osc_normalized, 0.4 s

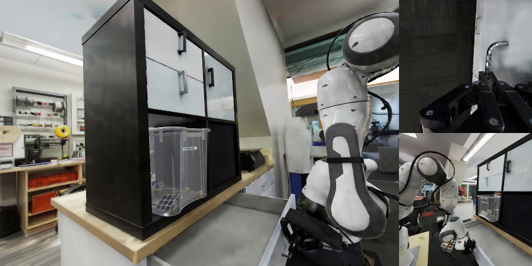R 460 -141 -112, 39 -12 -91, 92 -2 39, 8. Camera 376 518 284, 57 -82 4, -82 -57 -6

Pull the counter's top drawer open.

[0.000, 0.001, 0.001, 0.000, 0.000, 0.000, 1.00]
